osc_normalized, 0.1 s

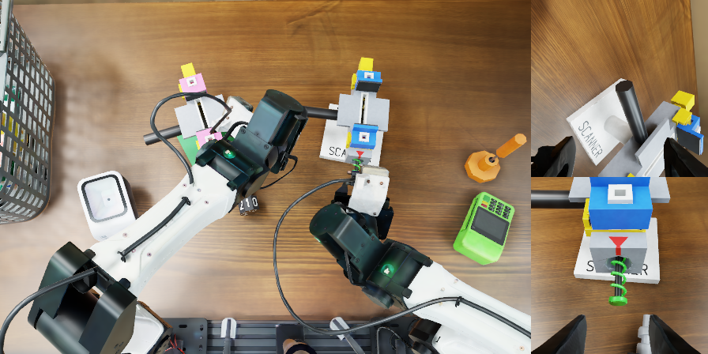R 255 -126 122, 81 -11 -57, -13 -99 1, 42. L 363 2 163, 62 -30 -73, 62 -38 68, 56. Camera 30 32 906, 30 1 -95, 0 -100 -1

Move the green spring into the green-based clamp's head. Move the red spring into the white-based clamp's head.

[0.000, 0.000, 0.000, 0.000, 0.000, 0.000, 0.18, -0.064, 0.069, 0.001, 0.084, -0.010, -0.033, -0.09]
